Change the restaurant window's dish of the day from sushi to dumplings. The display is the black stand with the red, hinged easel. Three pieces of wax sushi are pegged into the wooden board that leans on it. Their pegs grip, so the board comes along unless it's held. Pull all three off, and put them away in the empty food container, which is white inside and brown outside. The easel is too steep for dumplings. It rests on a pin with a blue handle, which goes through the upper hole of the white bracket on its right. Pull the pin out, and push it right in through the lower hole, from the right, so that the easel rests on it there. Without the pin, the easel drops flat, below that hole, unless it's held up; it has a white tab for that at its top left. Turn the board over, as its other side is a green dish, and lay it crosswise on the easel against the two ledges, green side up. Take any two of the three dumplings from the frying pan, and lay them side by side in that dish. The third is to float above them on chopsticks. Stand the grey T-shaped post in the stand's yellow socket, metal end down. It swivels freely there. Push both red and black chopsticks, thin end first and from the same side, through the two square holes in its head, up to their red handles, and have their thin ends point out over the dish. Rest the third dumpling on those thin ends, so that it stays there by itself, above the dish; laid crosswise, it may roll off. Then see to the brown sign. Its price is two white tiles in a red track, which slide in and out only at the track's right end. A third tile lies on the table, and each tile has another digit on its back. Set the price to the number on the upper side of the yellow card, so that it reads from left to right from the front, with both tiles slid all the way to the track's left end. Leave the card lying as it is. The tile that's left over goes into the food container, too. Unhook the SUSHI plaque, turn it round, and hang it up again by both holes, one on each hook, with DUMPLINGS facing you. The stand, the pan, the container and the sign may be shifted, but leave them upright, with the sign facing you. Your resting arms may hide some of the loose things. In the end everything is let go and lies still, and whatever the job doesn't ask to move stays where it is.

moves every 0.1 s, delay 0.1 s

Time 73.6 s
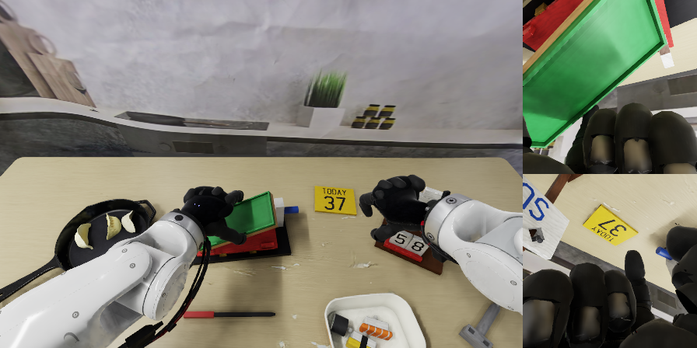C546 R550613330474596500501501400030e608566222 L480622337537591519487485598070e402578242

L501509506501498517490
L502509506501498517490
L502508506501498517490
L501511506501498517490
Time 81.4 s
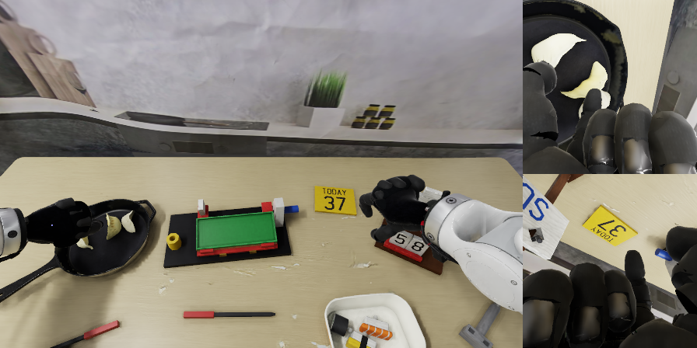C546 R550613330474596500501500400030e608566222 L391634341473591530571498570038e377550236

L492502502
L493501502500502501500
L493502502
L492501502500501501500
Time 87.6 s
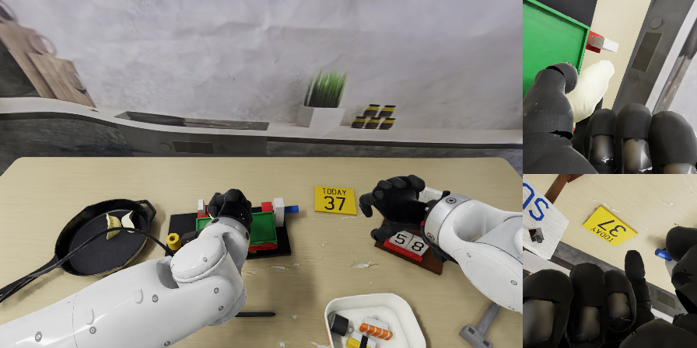C546 R550613330474596500501500400030e608566222 L473626341457585530524479595015e413578252

L501510498
L502510498
L501510498500499500490
L501508498
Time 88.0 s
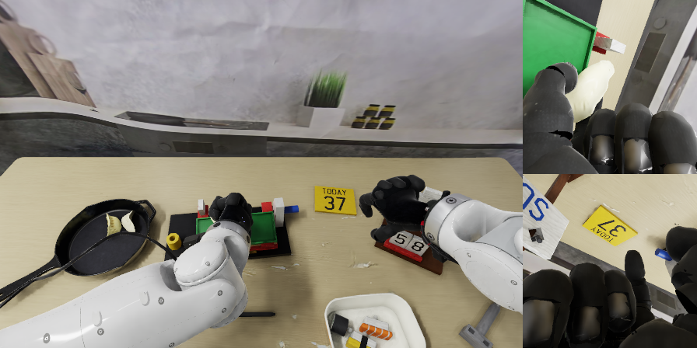C546 R550613330474596500501500400030e608566222 L473629341457585530524479595015e414578252

L501505498
L501502499
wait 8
L500505500
L499508501
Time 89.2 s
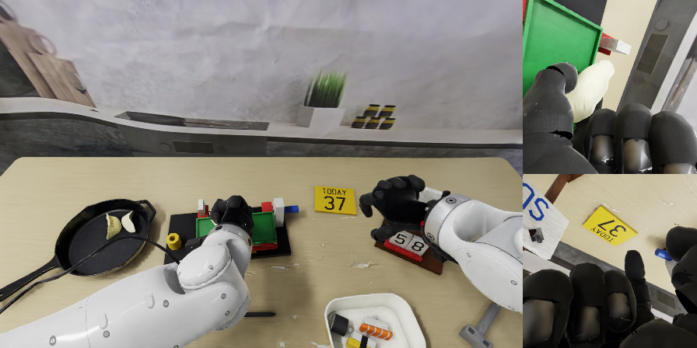C546 R550613330474596500501500400030e608566222 L474631341457585530524479595015e415579252

L499508501
L499507501
L500507501
L500508501
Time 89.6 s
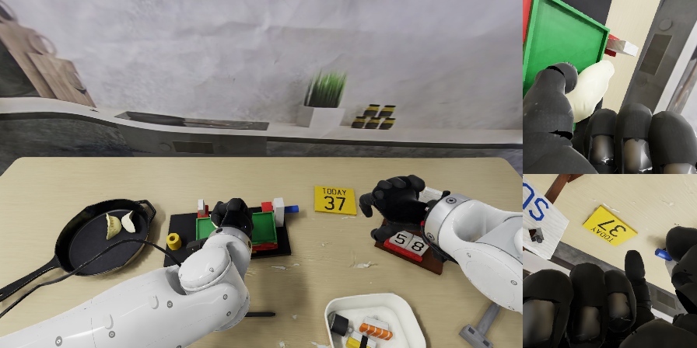C546 R550613330474596500501500400030e608566222 L473634341457585530524479595015e416580252

L500506501
L500505499499500500522
L500504498498500500523
L499503498498500500513
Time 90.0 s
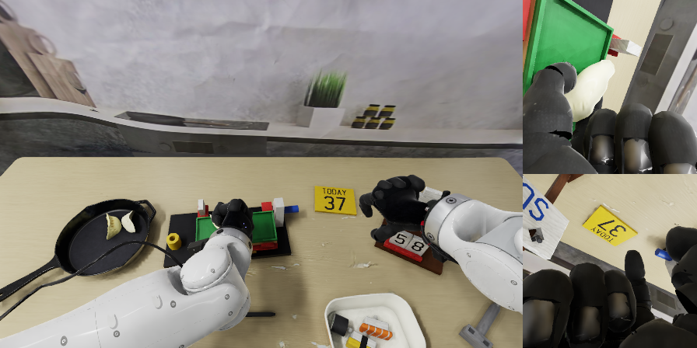C546 R550613330474596500501500400030e608566222 L474635342457585529524479595029e416580252

hold
hold
hold
hold
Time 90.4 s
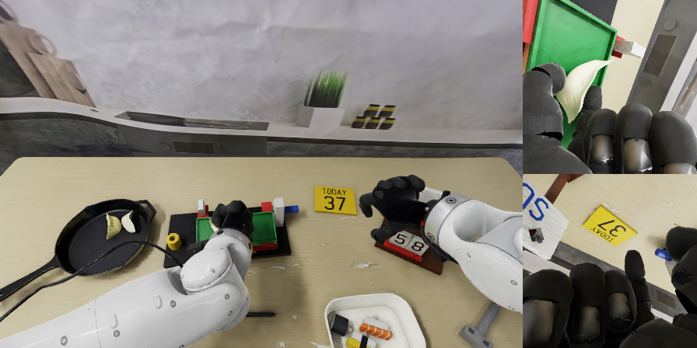C546 R550613330474596500501500400030e608566222 L473635341457585529524480595030e416580252

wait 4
L499484500
L498469501
L486473505499503496500
L472487507496506494500
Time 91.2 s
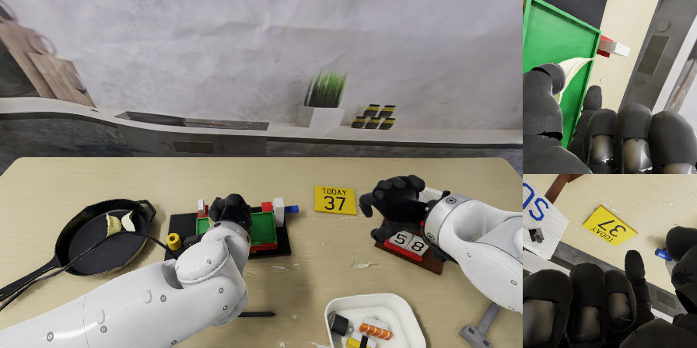C546 R550613330474596500501500400030e608566222 L472628341460587528526481595030e411577251

L465494507496504496500
L467497507496504496500
L467502507495506494500
L461503508495505495500
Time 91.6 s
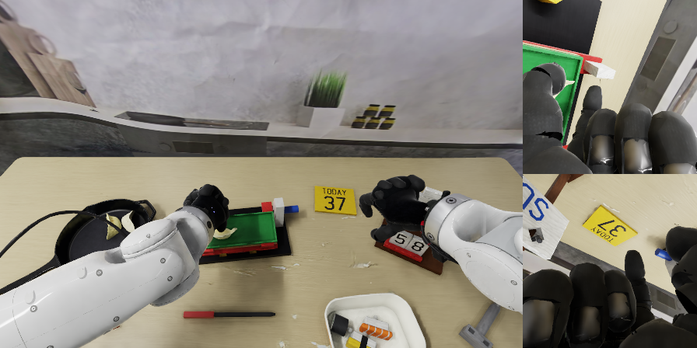C546 R550613330474596500501500400030e608566222 L459627344470592524533486594030e399572248

L459504507495504496500
L460505507494505495500
L460505508494505495500
L458504509495504495500
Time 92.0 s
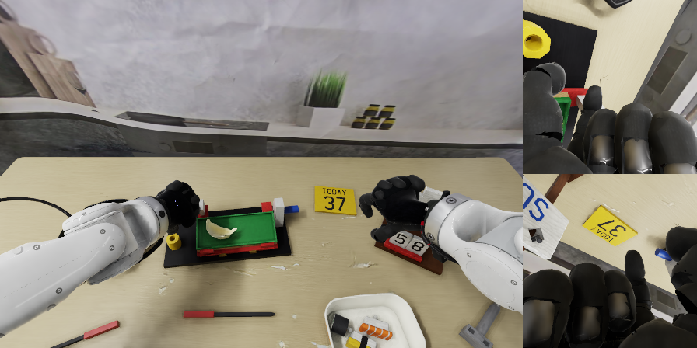C546 R550613330474596500501500400030e608566222 L443630346481597517541492591030e390565244

L459505508495504495500
L459505508495504496500
L460504508494505496500
L460504509494505495500
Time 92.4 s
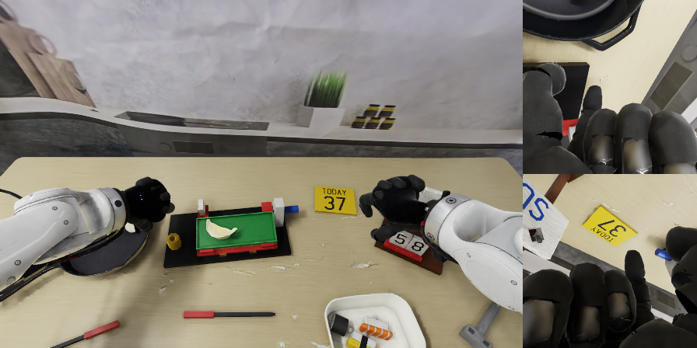C546 R550613330474596500501500400030e608566222 L431632348489599510548496588030e387561243

L462504509495504495500
L474503506497501498500
L480503505498501498505
L485503503497503497505
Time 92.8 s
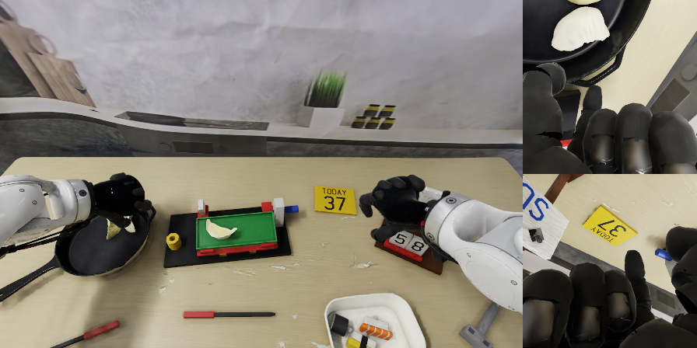C546 R550613330474596500501500400030e608566222 L420633350495600506552497585032e387559246

L481504504497502498500
L486503504498502498500
L488503503
L490502502498501500500
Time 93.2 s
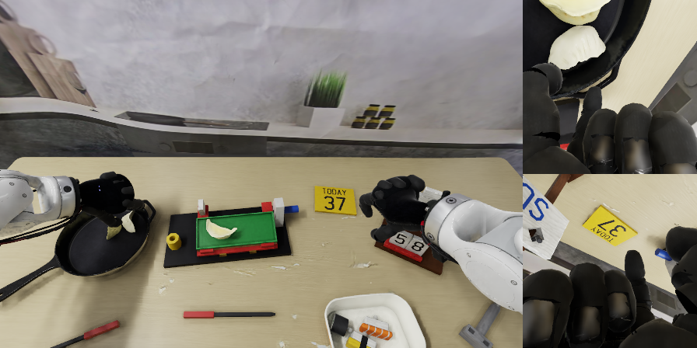C546 R550613330474596500501500400030e608566222 L413634351498600502554499584034e388558249

L493502501498502499500
L493502502
L492503502499501499500
L493502501
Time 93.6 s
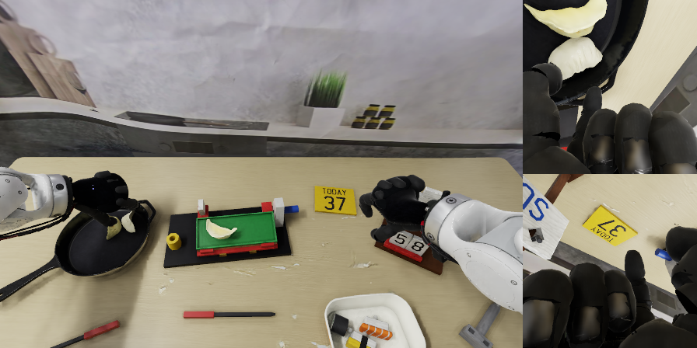C546 R550613330474596500501500400030e608566222 L410634352500600501556499583034e390558251

L496501501
hold
hold
hold
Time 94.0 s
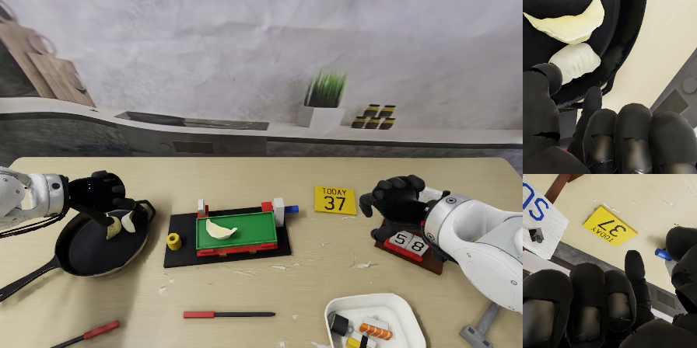C546 R550613330474596500501500400030e608566222 L410635352500600501556499583034e392558253

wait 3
L503512501
L505523501499500500500
L505525500
L502520500
L500517500
